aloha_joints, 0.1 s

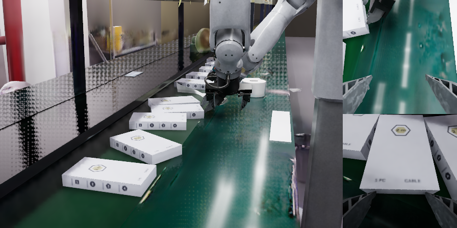R joints -35 -23 -16 -99 81 3 -17, 411 -246 24, 60 23 -77, 36 -93 0, 72. L joints 161 98 -110 -106 -110 -13 2, 299 -65 75, 6 -49 -87, -99 -13 0, 83. Camera 154 1113 397, 26 -92 -28, -96 -27 0
[2.807, 1.718, -1.926, -1.842, -1.924, -0.223, 0.037, 1.00, -0.619, -0.401, -0.285, -1.721, 1.407, 0.048, -0.295, 0.87]

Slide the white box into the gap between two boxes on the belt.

[2.807, 1.718, -1.926, -1.842, -1.924, -0.223, 0.037, 1.00, -0.617, -0.411, -0.282, -1.712, 1.411, 0.052, -0.296, 0.88]
